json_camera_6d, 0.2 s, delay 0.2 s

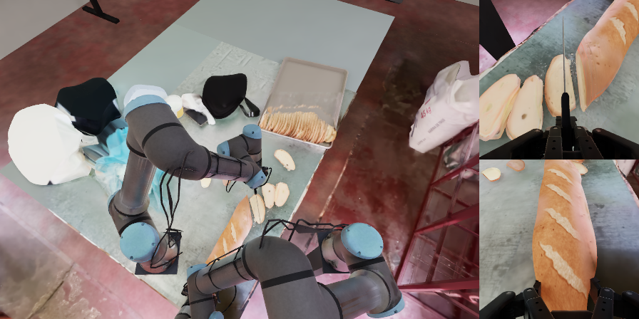R -136 525 1047, 22 -8 97, 87 46 -16, 66. L 70 125 1209, 6 78 63, -99 12 -5, 13. Camera 1193, -2 -49 -87
{"right": {"position": [-0.136, 0.525, 1.047], "rotation": [0.437, -0.883, -0.170, 0.873, 0.462, -0.156], "gripper": 0.066}, "left": {"position": [0.070, 0.125, 1.209], "rotation": [0.117, 0.618, -0.777, -0.991, 0.121, -0.053], "gripper": 0.013}}

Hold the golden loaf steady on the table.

{"right": {"position": [-0.136, 0.525, 1.047], "rotation": [0.436, -0.883, -0.171, 0.873, 0.462, -0.157], "gripper": 0.066}, "left": {"position": [0.100, 0.266, 1.161], "rotation": [0.001, 0.601, -0.799, -1.000, -0.008, -0.008], "gripper": 0.000}}
